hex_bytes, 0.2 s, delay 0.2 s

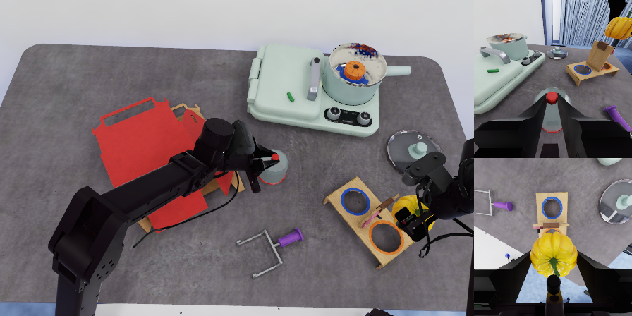R 383 667 236, -9 99 12, 84 1 54, 78. L 110 733 398, 89 40 24, 26 0 -97, 19. Camera 850, 3 88 48, 100 -3 0

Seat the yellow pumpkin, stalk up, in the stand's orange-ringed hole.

7E37FD9308177E0805606800800800800800800FFF
